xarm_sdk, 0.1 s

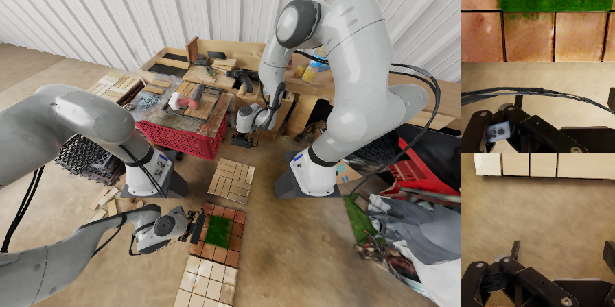R 245 -78 177, 0 0 -100, 27 96 0, 88. L -268 232 114, -1 -3 -100, -97 24 0, 88. Camera -261 1 987, 48 0 -88, 0 -100 0
right.set_servo_cartesian([245.0, -78.2, 176.8, -179.9, 0.3, 164.4])
right.set_gripper_position(850)
left.set_servo_cartesian([-267.6, 231.7, 113.6, 179.8, -1.6, -103.8])
left.set_gripper_position(850)

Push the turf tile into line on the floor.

right.set_servo_cartesian([223.2, -56.1, 141.4, -179.9, -1.2, 163.4])
left.set_servo_cartesian([-265.0, 237.3, 113.4, 180.2, -2.2, -103.5])
